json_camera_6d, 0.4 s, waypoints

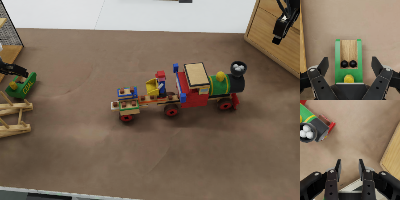R 387 -188 697, 4 61 79, 67 -60 43, 37. L -503 -98 886, 16 18 97, 97 15 -18, 84. Camera 703, -4 -61 -79
{"right": {"position": [0.387, -0.188, 0.697], "rotation": [-0.738, -0.515, 0.436, 0.673, -0.603, 0.428], "gripper": 0.037}, "left": {"position": [-0.503, -0.098, 0.886], "rotation": [0.183, -0.972, 0.149, 0.971, 0.154, -0.184], "gripper": 0.084}}

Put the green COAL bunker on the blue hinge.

{"right": {"position": [0.387, -0.188, 0.697], "rotation": [-0.738, -0.515, 0.435, 0.673, -0.603, 0.428], "gripper": 0.037}, "left": {"position": [-0.503, -0.077, 0.916], "rotation": [0.185, -0.971, 0.152, 0.973, 0.158, -0.171], "gripper": 0.084}}
